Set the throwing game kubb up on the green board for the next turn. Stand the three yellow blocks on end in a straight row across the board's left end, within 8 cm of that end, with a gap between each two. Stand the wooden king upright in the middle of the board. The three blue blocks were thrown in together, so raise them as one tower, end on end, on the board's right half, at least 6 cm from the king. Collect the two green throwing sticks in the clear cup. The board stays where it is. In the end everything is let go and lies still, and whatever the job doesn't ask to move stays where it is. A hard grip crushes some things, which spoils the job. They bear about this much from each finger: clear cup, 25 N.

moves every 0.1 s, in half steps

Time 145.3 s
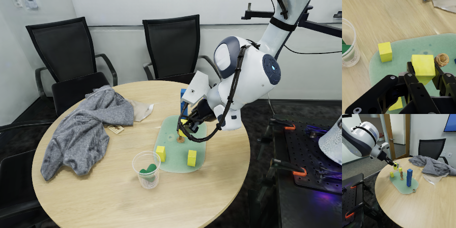C540 R506623381444576531538490592029e600480378

R448554444495468514490
R453546448493474510490
R458538454492480509490
R463532461493482507490
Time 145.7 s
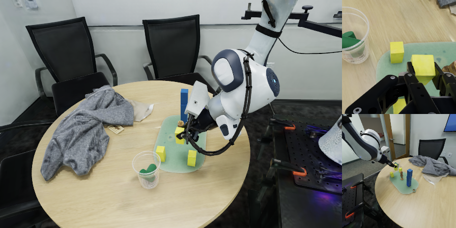C540 R504629378437573526528491596029e595484382

R466530464492484506490
R470528465492486506490
R470528465492486506490
R471526466493488504490
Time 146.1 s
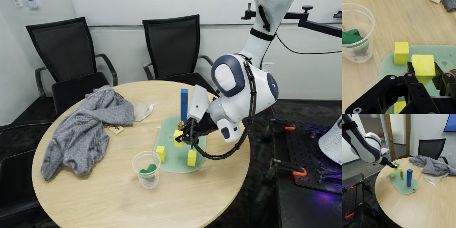C540 R502631377433571522522491597029e593486385

R473522468492490503490
R474516469493494502490
R476512471493494502490
R476508471493496502490
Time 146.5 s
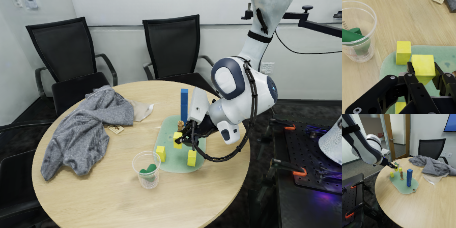C540 R502633377431570520520491598029e592488387

R478508471492496500490
R478508471492496500490
R481508476493496499490
R488508483494498497490
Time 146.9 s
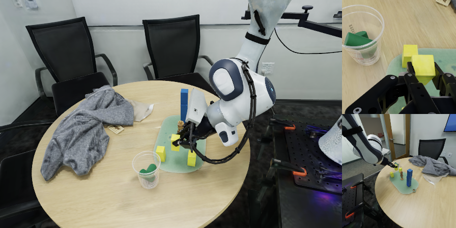C540 R499633374430569518519494598029e591489388

R496508493
R500504497
hold
R503498500
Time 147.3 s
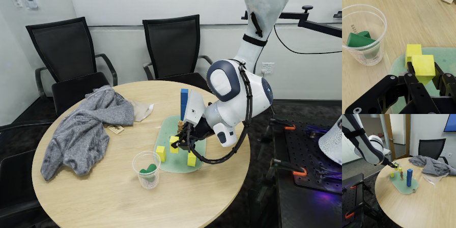C540 R499634373431571516519496598029e590491389

R503496500
R504496501
R504496501
R503496503
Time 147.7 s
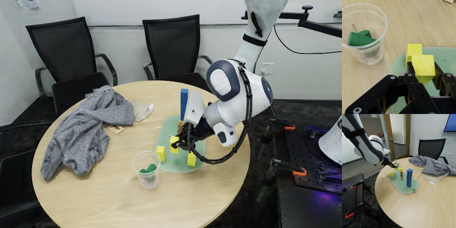C540 R499635373431571516518496598029e590491389

R503496503
R503496503
R503496503
R503522503
R503542503
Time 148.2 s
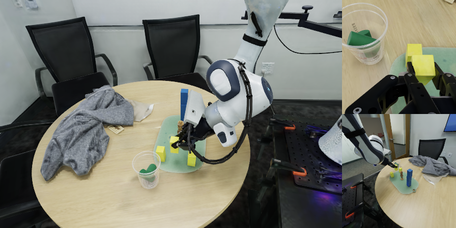C540 R499635373431571516518495598029e590491389

R503558503
R501556504
R499560504e471552544
R496556504e475552546
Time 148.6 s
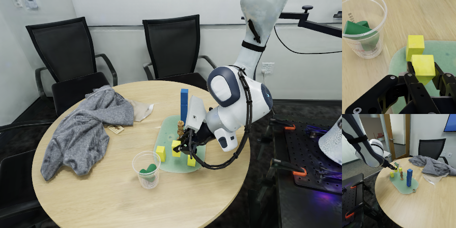C540 R500640373432572517518494598029e587494392

R492552503
R489546500
R487540496
R487536496
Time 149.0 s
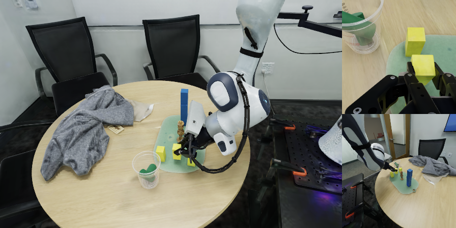C540 R501645373433572517519494598029e585498396

R489534497e485542533
R490534499e486542534
R490532499
R490526499
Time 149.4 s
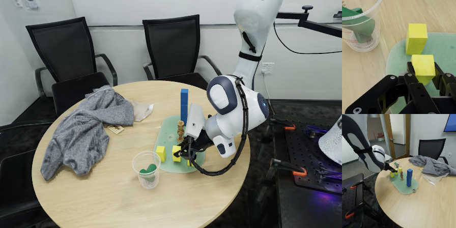C540 R500648374433572517519494598029e584501399

R490520496
R490514496
R490512496
R491510497
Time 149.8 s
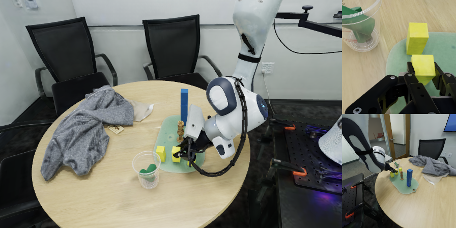C540 R500649374432571517518494598029e584503400

R494512497
R497510497
R499506499
hold
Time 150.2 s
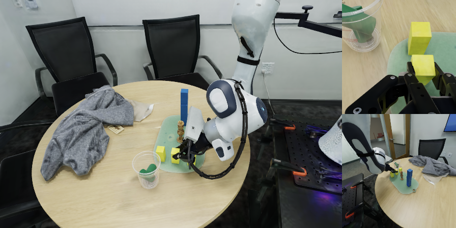C540 R499650373431571517518495598029e583504401

hold
hold
hold
R501500501500500500540
R501500501500500500540
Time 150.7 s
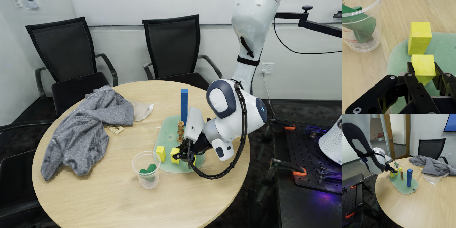C540 R499650373431571517518495598029e583505401

R501500501500500500540
R501500501500500500540
R501500499500500500540
R501500499500500500532
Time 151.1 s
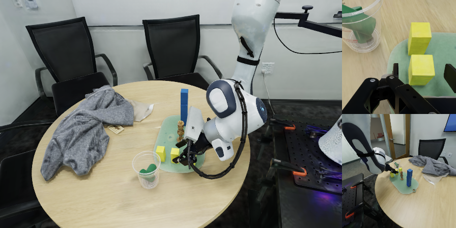C540 R499650373431571517518495598071e583505401

R501500499500500500522
R501500499500500500513
hold
hold
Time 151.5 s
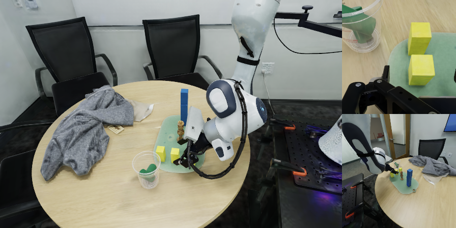C540 R499650373431571517518495598089e584504401

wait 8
R500454500
R500410500
R501366501
R507334507e597376441
R514366511e584398451
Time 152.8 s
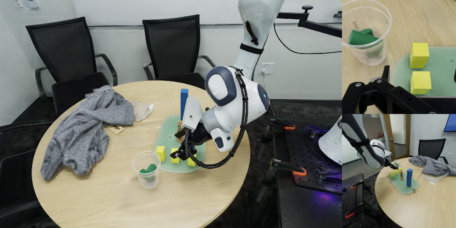C540 R496636371430570515518497598089e589496397

R521412515
R526460514
R521486510
R516494504
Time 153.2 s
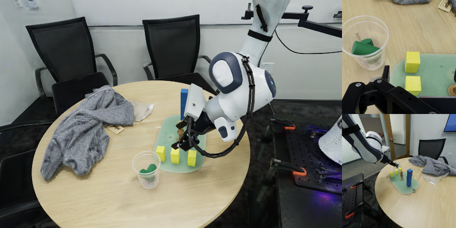C540 R498629373430569516518495598089e595489393

R510494504
R507492504
R504492504
R501492501
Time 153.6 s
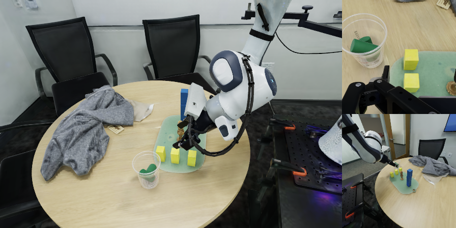C540 R499628373431571517519495598089e596488393

R500494500
hold
hold
hold
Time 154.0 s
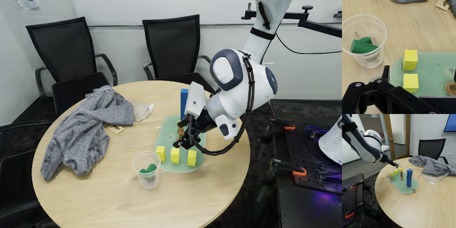C540 R499627373431571517518495598089e596488393

hold
hold
hold
hold
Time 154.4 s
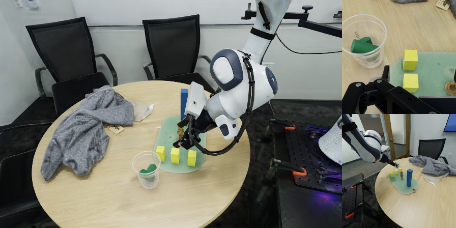C540 R499627373431571517518495598089e596488393

hold
hold
hold
hold
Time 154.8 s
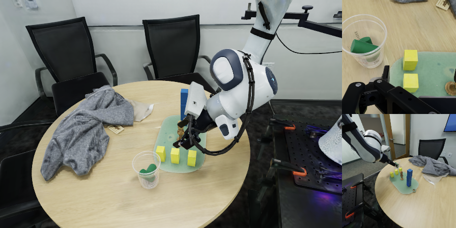C540 R499627373431571517518495598089e596488393

hold
hold
hold
hold
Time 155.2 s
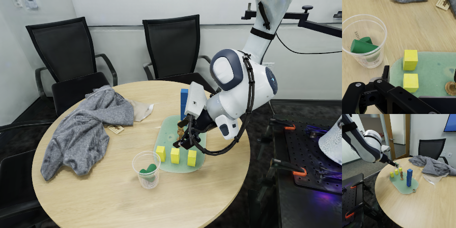C540 R499627373431571517518495598089e596488393

done
